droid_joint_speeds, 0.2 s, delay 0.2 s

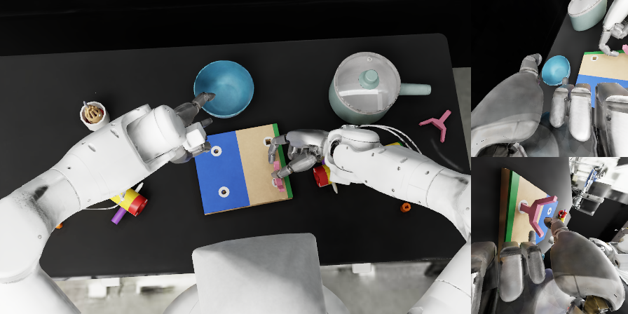R joints 98 -49 -35 90 -47 5 1, 421 -96 66, -38 64 -67, -87 0 49, 31, tips -55 -71 199, -51 -110 197, -30 -76 98, -10 -80 92, 9 -86 81. L joints 118 -33 -36 93 76 -40 -21, 523 37 205, 48 -82 -32, -36 15 -92, 69, tips -54 58 196, -54 138 197, -25 80 97, -5 82 91, 13 87 82. Camera 124 27 1283, 26 -3 -96, -11 -99 0

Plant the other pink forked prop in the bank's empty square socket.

[0.11, -0.06, 0.03, -0.01, 0.02, 0.14, 0.00, 0.64, 0.000, 0.000, 0.000, 0.000, 0.000, 0.000, 0.000, 0.000, 0.000, 0.000, 0.000, 0.000, 0.000, 0.000, 0.000, 0.00, 0.00, 0.00, 0.00, 0.00, 0.00, 0.00, 0.27, 0.000, 0.000, 0.000, 0.000, 0.000, 0.000, 0.000, 0.000, 0.000, 0.000, 0.000, 0.000, 0.000, 0.000, 0.000]
